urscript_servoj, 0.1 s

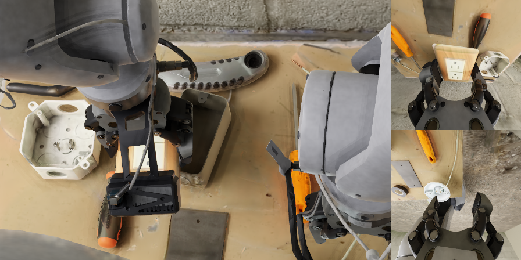R joints 34 -68 -68 -118 83 31 1, 281 -191 126, 0 0 -100, -5 -100 0, 83. L joints -6 -86 42 -74 103 -43 19, 391 46 80, -2 -2 -100, -12 99 -1, 72. Camera -4 -180 979, 41 18 -89, 11 -98 -14
servoj([0.5849, -1.1792, -1.1830, -2.0638, 1.4572, 0.5464, 0.0196]) # right
rq_move(80) # right
servoj([-0.1042, -1.4986, 0.7342, -1.2839, 1.8051, -0.7578, 0.3284]) # left
rq_move(103) # left

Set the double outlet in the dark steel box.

rq_move(78) # right
servoj([-0.1395, -1.6143, 0.8271, -1.1788, 1.8669, -0.6543, 0.4617]) # left
rq_move(189) # left
